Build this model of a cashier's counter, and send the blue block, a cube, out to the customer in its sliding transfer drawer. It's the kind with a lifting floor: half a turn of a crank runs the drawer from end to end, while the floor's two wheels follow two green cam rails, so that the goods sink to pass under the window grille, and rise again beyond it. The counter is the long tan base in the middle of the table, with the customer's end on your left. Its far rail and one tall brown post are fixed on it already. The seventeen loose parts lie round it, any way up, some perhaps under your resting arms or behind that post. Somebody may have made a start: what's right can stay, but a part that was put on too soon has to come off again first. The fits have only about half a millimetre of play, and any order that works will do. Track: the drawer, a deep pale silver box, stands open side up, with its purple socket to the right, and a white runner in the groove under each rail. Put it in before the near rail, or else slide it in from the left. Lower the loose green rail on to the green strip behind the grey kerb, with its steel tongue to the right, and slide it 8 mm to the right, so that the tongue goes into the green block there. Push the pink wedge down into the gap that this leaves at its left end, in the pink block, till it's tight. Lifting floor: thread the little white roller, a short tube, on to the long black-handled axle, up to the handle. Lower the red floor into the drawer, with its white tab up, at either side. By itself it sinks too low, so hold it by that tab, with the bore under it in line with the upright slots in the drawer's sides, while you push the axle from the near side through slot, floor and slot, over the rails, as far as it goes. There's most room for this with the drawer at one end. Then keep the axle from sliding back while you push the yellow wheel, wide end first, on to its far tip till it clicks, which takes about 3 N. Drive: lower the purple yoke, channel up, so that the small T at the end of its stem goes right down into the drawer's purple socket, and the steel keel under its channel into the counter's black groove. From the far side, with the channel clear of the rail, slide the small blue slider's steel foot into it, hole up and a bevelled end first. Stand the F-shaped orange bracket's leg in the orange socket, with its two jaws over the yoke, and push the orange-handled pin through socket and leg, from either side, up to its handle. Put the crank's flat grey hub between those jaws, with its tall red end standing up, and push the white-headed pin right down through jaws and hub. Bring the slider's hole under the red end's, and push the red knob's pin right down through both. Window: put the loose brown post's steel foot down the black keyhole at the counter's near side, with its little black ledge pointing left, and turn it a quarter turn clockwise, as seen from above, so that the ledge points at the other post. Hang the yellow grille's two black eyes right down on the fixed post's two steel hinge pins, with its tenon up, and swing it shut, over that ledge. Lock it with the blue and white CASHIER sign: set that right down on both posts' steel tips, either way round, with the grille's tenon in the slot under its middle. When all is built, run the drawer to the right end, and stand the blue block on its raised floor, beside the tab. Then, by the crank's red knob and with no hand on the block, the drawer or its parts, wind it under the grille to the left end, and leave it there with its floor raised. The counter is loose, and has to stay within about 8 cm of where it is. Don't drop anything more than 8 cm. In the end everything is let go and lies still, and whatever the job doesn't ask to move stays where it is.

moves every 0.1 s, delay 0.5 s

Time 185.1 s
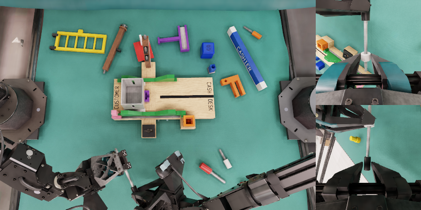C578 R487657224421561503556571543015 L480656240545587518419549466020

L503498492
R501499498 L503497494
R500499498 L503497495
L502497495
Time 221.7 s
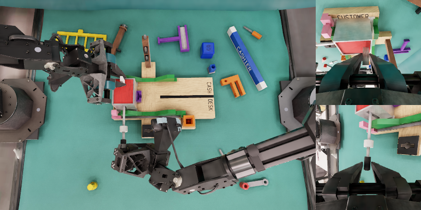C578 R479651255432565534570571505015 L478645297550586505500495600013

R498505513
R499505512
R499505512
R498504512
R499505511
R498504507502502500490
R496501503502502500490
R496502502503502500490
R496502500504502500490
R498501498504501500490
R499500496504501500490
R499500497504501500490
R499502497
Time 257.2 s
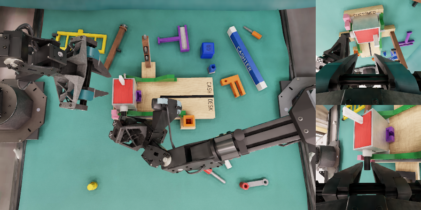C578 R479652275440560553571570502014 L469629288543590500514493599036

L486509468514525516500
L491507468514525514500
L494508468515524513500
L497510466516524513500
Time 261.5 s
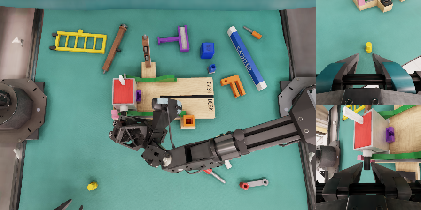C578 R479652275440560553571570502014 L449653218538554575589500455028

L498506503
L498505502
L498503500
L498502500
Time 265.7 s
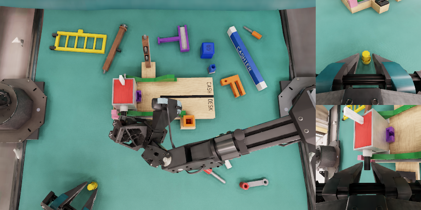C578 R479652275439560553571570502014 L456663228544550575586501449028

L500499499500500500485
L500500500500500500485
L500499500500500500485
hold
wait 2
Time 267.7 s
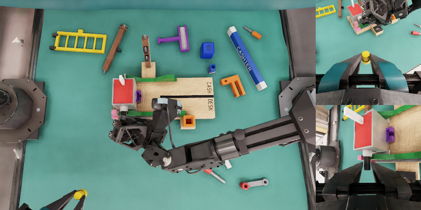C578 R479652275439560553571570502014 L461623232532560573590505456015

L506495537476492517490
L507498536473492514490
L508499534471492511490
L509499533470492506490
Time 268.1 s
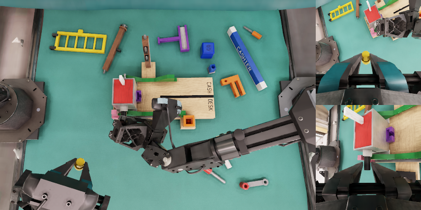C578 R479652275439560553571570502014 L464615249500575566590529468015

L509500531469492503490
L509501530469492498490
L509502530469492495490
L510504531470492492490
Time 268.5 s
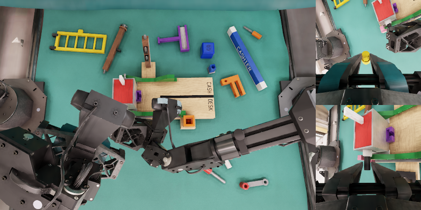C578 R479652275439560553571570502014 L464616264474587541585541467015

L511505531471491490490
L512508531473490486490
L512509531474489483490
L516512534477488480490
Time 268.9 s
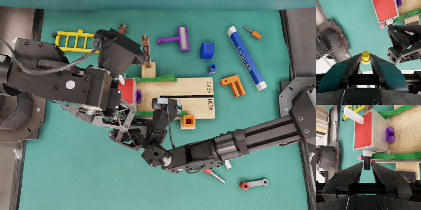C578 R479652275439560553571570502014 L466617275467594503587532462015

L518514537479486478490
L519521541482485476490
L519527545484483476490
L517532542489484478490
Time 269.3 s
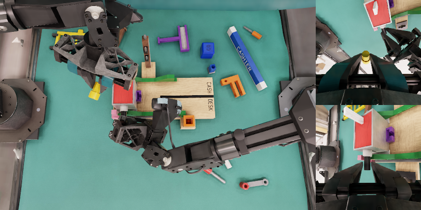C578 R479652275439560553571570502014 L469620287480592467593508464015

L514533537493485481490
L510532526496488487490
L507532520497490491490
L505531513499493493490
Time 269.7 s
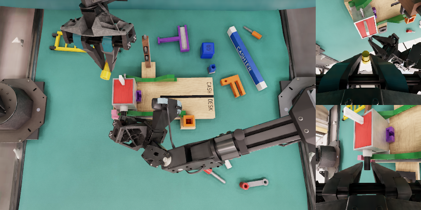C578 R479652275439560553571570502014 L474625300510583445595475481015

L504531512500494495490
L504528510500495496490
L504526509501495496490
L503523506501496497490
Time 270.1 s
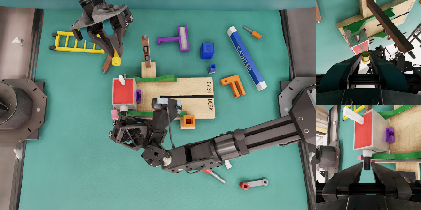C578 R479652275439560553571570502014 L477636312535574443589455498015

L502522504500497498490
L501519503500497499490
L501517502
L503513504501498499490
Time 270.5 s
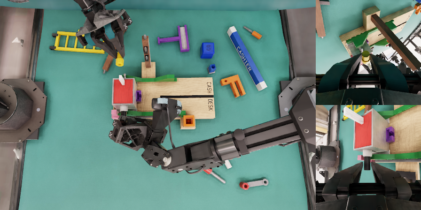C578 R479652275439560553571570502014 L478645316543572445587450502015

L504510504502499498490
L504506504
L503505502
L503504501
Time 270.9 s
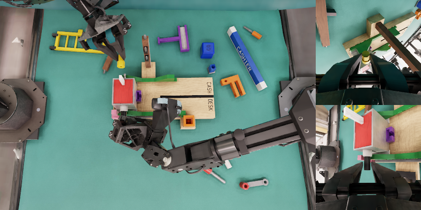C578 R479652275439560553571570502014 L477651317545572447586449503015

L503503502
L503504502
L503503501
L502501501
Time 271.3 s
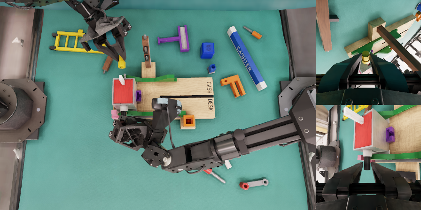C578 R479652275439560553571570502014 L477653318546573449585448502015

hold
hold
hold
hold
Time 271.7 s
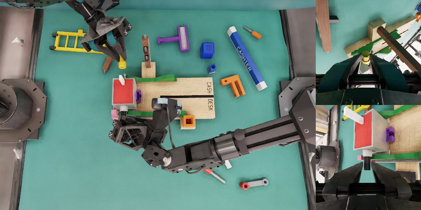C578 R479652275439560553571570502014 L478654318547572449585447503015

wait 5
L502499498
L504500496500501500490
L506500493499503500490
L505500494
L505499495
L504498496
L504498497
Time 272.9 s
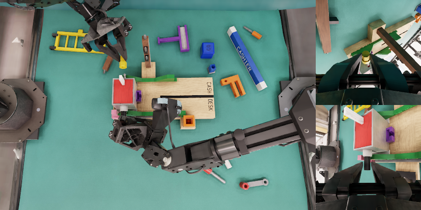C578 R479652275439560553571570502014 L478654318547572449585447503015

L503498496
L503499498
L502498499
hold
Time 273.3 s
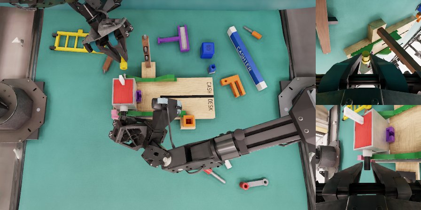C578 R479652275439560553571570502014 L478655317546572448585447503015

hold
hold
hold
hold
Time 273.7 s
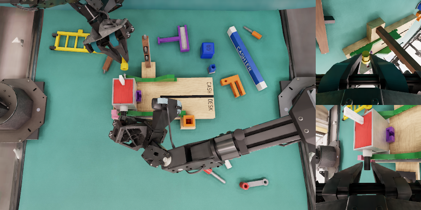C578 R479652275439560553571570502014 L479654317546572448585447502015

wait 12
L499500497
L499499495
L499499492
L499499491
L498500491
L497500492
L497501493
L497501493
L497501493
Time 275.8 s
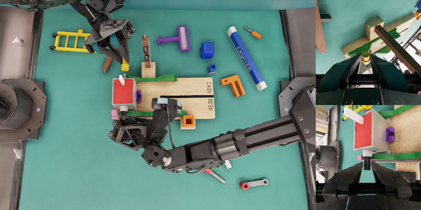C578 R479652275439560553571570502014 L480654316546572448585447501015

L497501493
L497501493
L497501493
L497500493
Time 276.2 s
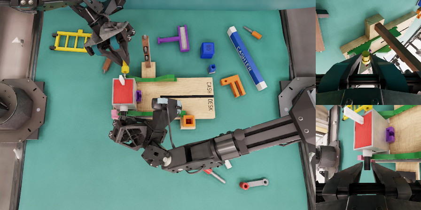C578 R479652275439560553571570502014 L480654314546572448585447501015

L498500493
L498501493
L499501494
L499500493
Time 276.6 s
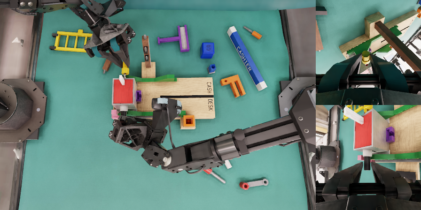C578 R479652275439560553571570502014 L480654313546572448585447501015

L499500493
L498501493
L499500494
L500500496
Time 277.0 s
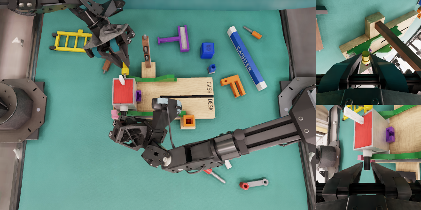C578 R479652275439560553571570502014 L480654313546572449585447502015

hold
hold
hold
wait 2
L499500499
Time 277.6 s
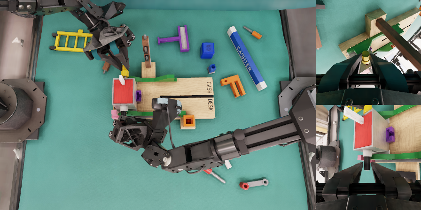C578 R479652275439560553571570502014 L480654311546572448585447501015

L498500496
L499500495
L500499495
L500499493
L500500492
L500500490
L500499489
L501499488
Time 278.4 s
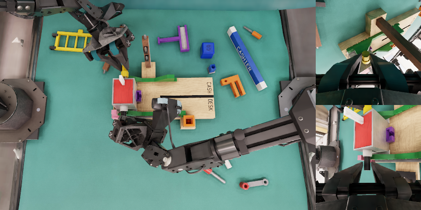C578 R479652275439560553571570502014 L480654310546572448585447502015

L502499487500503500490
L501500492
L501500494
L501500494
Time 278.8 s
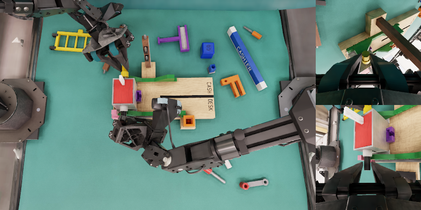C578 R479652275439560553571570502014 L480654310547572449585447503015

L501500494
L502500494
L501500494
L501500494
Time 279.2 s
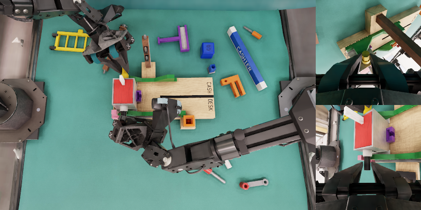C578 R479651275439560553571570502014 L480654308547572449585447502015

L501500494
L501500495
L501499495
L501500495
L501500496
L500501495
L501500495
L501500496
R500501499500500500523 L500500498500501500514
R501503498500499499523 L500500502500499500514
R501502496499499499517 L500497503501499499511
R501505481499496499500 L500495508
R503503473499495499500 L497492511
R504501471499494499500 L493490513
R507497468499494500500 L489484515502498498500
R509493465499494500500 L486480515503498498500
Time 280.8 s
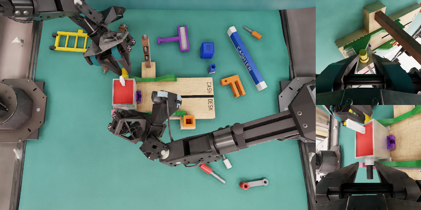C578 R479650280441559555571570500034 L480653307546572449584446501027

R511483461498494501500 L480479511509501498500
R512475459497494503500 L474481505515504499500
R521470469500492495500 L475482500521507498500
R530470479504490487500 L478483496526510496500
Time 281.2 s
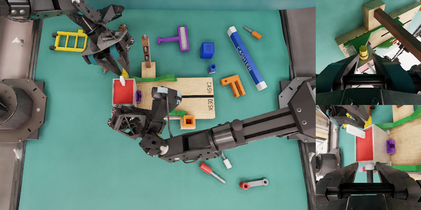C578 R479650282442559556571570499036 L479651306546572448584446500028

R535485497506487477500 L482485494528511494500
R535497510506486472500 L483486496528511493500
R533507518504485470500 L484487499528511492500
R532511519503485470500 L485487500528510491500
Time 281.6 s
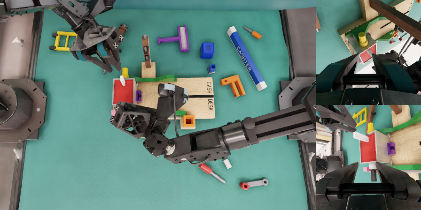C578 R482643282442559557570571498036 L474642305546576454582444488028

R530513514500482471500 L486488501528510489500
R528513511498480472500 L488488501527510488500
R524514509496479473500 L489487503527510487500
R522514509494478475500 L490487503527510487500
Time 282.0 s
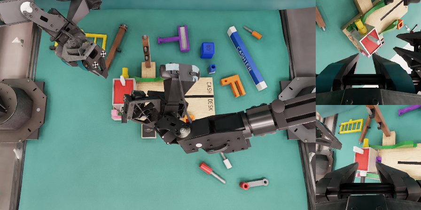C578 R494635291455568557587548512036 L468635299547584472572446458028

R518513507492477477500 L491486503526510485500
R514513506491476479500 L492485503526510484500
R509511505490475482500 L492483503525509483500
R504509505489474484500 L493482501525509483500
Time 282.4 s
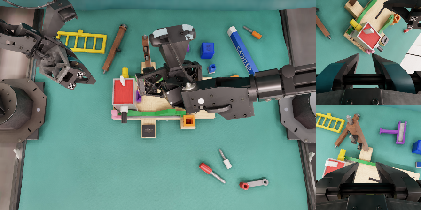C578 R505637307473580553595512529036 L463629295557582491555454431028

R498508504487472487500 L493477500524509481500
R495510505487472489500 L494472498524509480500
R492514506486471492500 L498473500521507483500
R489515506486471494500 L502476498518506486500
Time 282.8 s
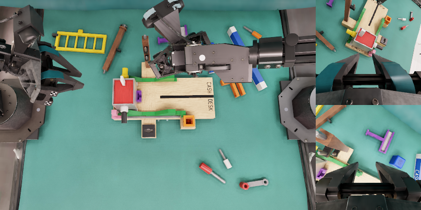C578 R514640320489590542584486552036 L459622292572569503534468412028

R487518506486470496500 L504486503512502492500
R486520507486469498500 L504495506506499497500
R488527506486468501500 L504501510503497500500
R490532504486468502500 L504502510502497501500
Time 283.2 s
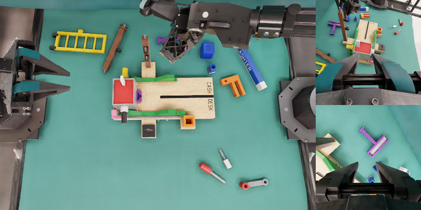C578 R519642331496596527561480577036 L456612288588547507514487402028

R485527503490471507500 L504501511502496501500
R478518503494474511500 L504501512501495501500
R476510494497483510500 L504501509501497501500
R477507484498491506500 L503499505
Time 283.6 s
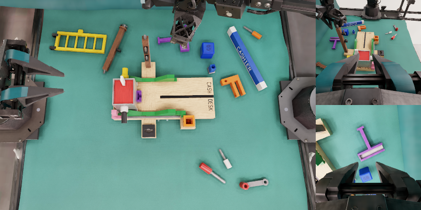C578 R520647341497599511529490595036 L455607285593537505506498400028

R476507477498494503500 L502499503
R477506476498495502500 L501497501
R478507476498495502500 L501497500
R478506476498495502500 L501497500
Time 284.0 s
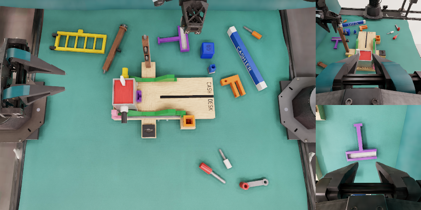C578 R522653350490600500499500600036 L456608286593537507508499400028

R481504480499496502500 L500497500
R487503486499497501500 L500498500
R494501494
hold
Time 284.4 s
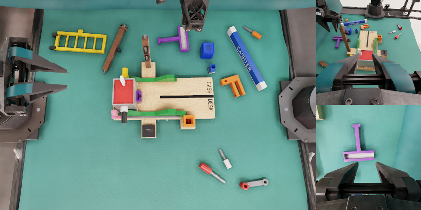C578 R521653351488599499497501600036 L456608287592538508509499400028

hold
hold
R501515498499500499486
R501531496497500499486
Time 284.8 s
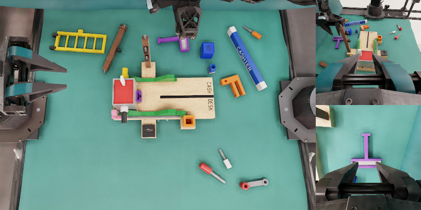C578 R516655345487599497492502600036 L456608288592538508509499400028

R498531496497500500492
R497526496498499502500
R498521496
R499519496
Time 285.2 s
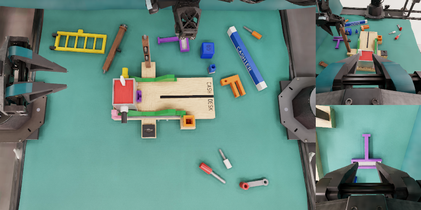C578 R516655345486599497492502600033 L456608288592538508509499400028

R500515496
R500512495
R500509496500499500500
R500506496
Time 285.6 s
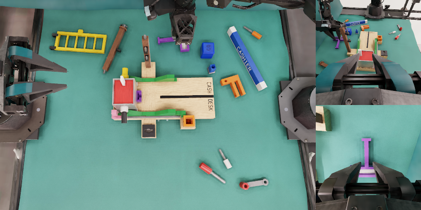C578 R514663345484599495492503600022 L456608288592538508509499400028

R501504496
R503505495
R503504495
R504504496
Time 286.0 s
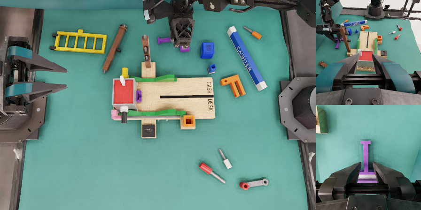C578 R513667345484599495493503600022 L456608288592537508509499400028

R504504495
R503503497
R502502498
hold
hold
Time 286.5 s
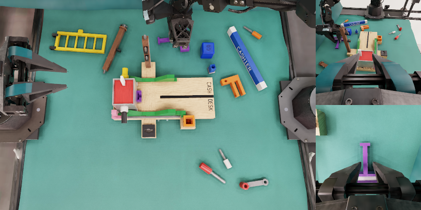C578 R512668345482598496492503600022 L456608287592537508509499400028

hold
hold
hold
hold
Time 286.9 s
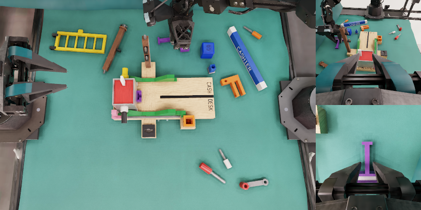C578 R513669344483599495492503600022 L456608287592537508509499400028

hold
hold
R500500500500500500477
R500499501500500500477
R501499501500500500490
R500499501500500500491
R500499500500500500491
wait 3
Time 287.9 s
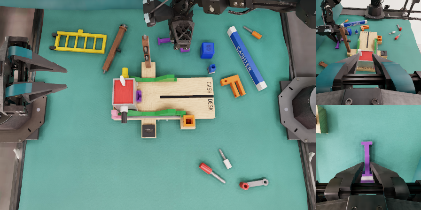C578 R513669344484599495492504600010 L456608287592537508509499400028

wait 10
R492465505503500504491
R483429509506500509491
R493424499504501506491
R509439484499501499491
R515455465498501496491
R512458454499501497491
R509481440499501498491
R508504433499502497491
R494522434500502499491
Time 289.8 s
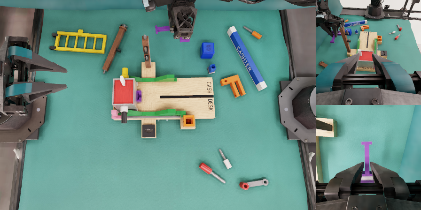C578 R512651344480598498492501600010 L456608287592537508509499400028

R481528438501501501491
R469525443502501504491
R462523447501501505491
R466521458501501503491
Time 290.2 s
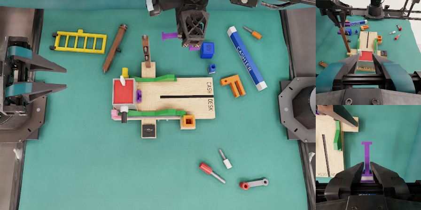C578 R516640328483598496495503600010 L456608287592537508509499400028

R471516469501501502491
R478510481
R483508489
R486507493500500501491
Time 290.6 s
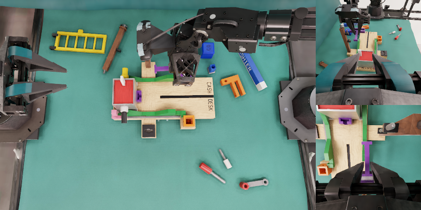C578 R508647304479598497498502600010 L456608287592537508509499400028

R487507495
R489506495
R492506494
R493504496
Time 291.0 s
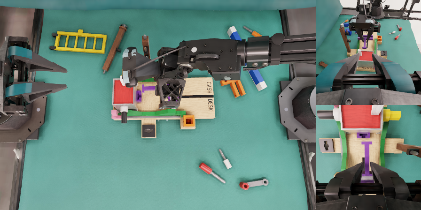C578 R502650295478598498498502600010 L456608287592537508509499400028

R494503498
R494503499
R495503499
R496504499
